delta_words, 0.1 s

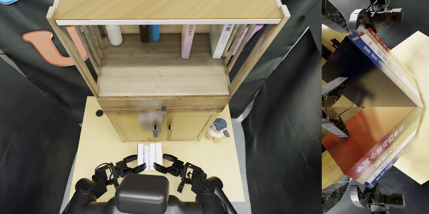R -11 1141 207, -87 27 42, -48 -70 -54, 105. L -85 1141 202, 86 27 43, -48 70 53, 105. Camera 1408, 1 90 43, 100 -1 0

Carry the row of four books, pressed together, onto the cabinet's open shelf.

R left 18 up 22 near 10 ccw 2 tipleft 4 L right 17 up 23 near 7 tipaway 1 cw 2 tipright 4
